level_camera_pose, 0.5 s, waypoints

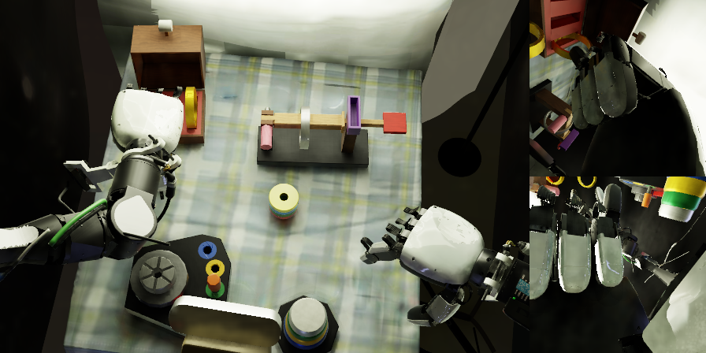R 179 955 294, -68 65 -33, 61 25 -75, 79, tips 40 125 69, 42 18 77, 27 75 4, 41 71 -10, 53 70 -27. L -154 938 496, 17 95 25, 2 -26 97, 67, tips 15 -118 84, 16 -26 86, 19 -74 17, 37 -73 8, 51 -74 -6. Camera 1016, 0 90 43, 100 0 0
R545739323432565467561525425079t500500500i500500500m500500500r500500500l500500500 L462735374517595525502474597067t500500500i500500500m500500500r500500500l500500500

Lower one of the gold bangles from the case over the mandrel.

R545739323431565467561525425077t500501500i500499500 L461745374515595526500474597073
